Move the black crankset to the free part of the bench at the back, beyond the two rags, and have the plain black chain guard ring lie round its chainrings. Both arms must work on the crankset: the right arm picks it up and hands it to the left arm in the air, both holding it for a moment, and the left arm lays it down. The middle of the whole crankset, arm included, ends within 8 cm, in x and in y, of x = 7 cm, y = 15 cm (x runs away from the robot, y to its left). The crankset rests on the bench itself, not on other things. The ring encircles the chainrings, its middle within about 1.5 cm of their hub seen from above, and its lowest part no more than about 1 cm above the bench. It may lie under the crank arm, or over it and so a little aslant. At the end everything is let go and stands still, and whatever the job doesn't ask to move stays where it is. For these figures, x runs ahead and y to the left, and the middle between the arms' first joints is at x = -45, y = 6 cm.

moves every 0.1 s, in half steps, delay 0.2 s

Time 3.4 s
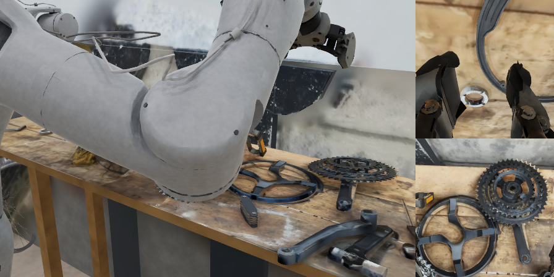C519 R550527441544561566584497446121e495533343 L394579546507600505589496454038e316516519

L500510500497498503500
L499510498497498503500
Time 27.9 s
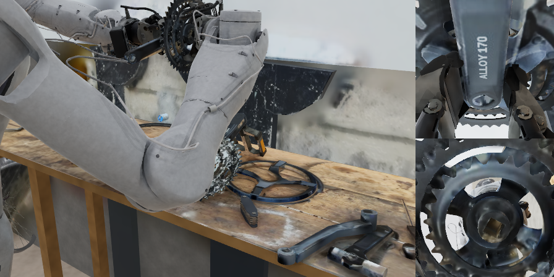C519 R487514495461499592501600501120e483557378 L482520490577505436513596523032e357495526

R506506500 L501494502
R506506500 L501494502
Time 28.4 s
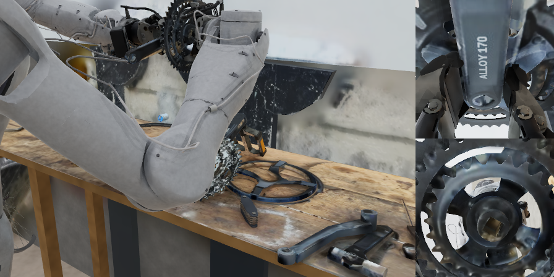C519 R488515496462500592501600501120e483557378 L482520490577504436513596523032e357495526

R524502482498502494500 L472500524499496503490
R529500478497502484500 L468508531497488516490
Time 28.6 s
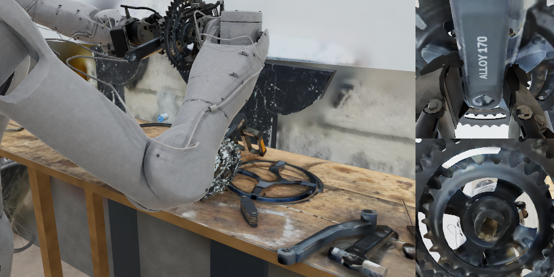C519 R489515495463501593502600500120e484557377 L480519492578504437513597522032e355495527

R531498480497506476500 L469514529494480527490
R528496483495506472500 L474510523492476528490
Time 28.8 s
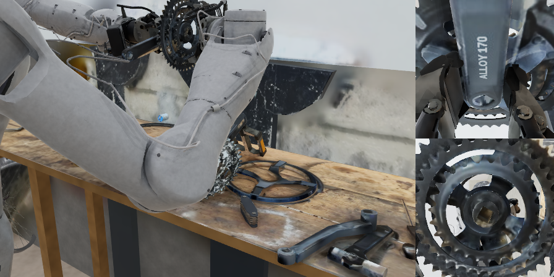C519 R492515492464505593508600498120e486555375 L477521495581509442504598521032e349494527

R522496483495504472500 L476510518492478528490
R522494483495504472500 L478514515493478530490
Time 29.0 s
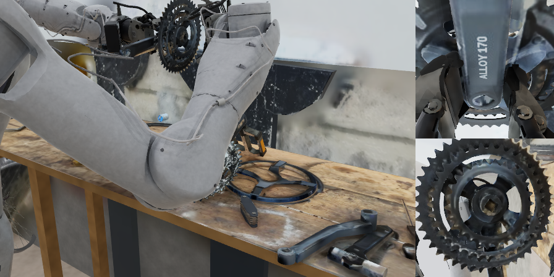C519 R495516491466509594516599497120e488553373 L475522498584514448495598519032e346493526

R522496483495504472500 L481514519493478530490
R522496485495506472500 L482514516494478527490
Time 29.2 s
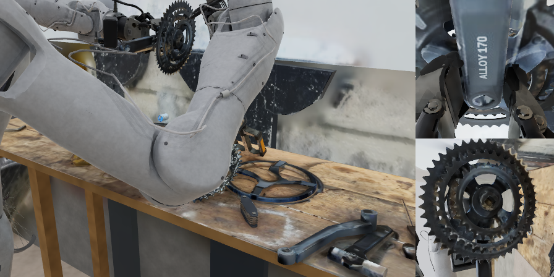C519 R497516489469514594525597494120e490550371 L473523500586523455482597514032e342491526

R522498485495506470500 L486516515494478527490
R524496482495504470500 L485518513492478528490e489498497
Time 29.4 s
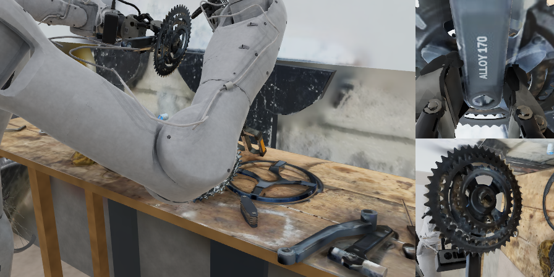C519 R500516488473518595534594492120e492548369 L472525502587530462471595510032e339489525

R527494481495504472500 L488518514494478527490e493498498
R535494478495504472500 L490518514494480527490
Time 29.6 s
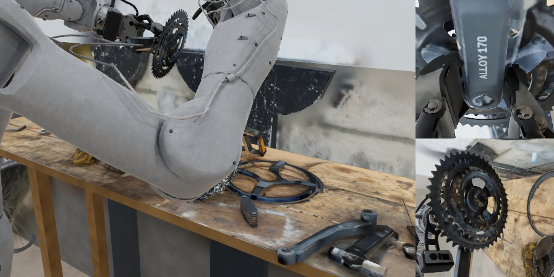C519 R503516486477523595544589489120e493545367 L470527504587539469460592504032e338489525

R540494475495504472500 L489520512495480529490
R524496484497504484500 L490518509495478529490
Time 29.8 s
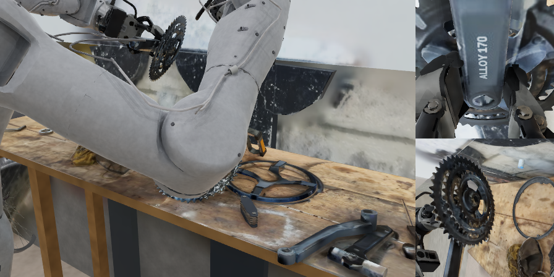C519 R506515484481527595553584487120e494542364 L469529506584547475450587497032e337488525

R507498496 L492518509494480527490
L495520510494480527490
